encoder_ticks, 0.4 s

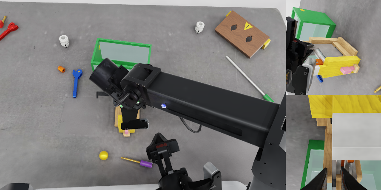R joints 54 108 88 -50 27 -129, 316 -8 114, 50 -2 -87, 4 100 0, 13. L joints -92 119 106 -84 -56 -25, 126 -77 173, 82 5 -57, -53 -28 -80, 98. Camera 1 4 704, 46 -7 -89, -4 -100 5
2666,3280,3052,1477,2355,581,13,1004,3406,3252,1089,1410,1763,98

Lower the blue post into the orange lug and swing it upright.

2652,3239,3069,1430,2358,594,12,1011,3389,3237,1098,1412,1759,62
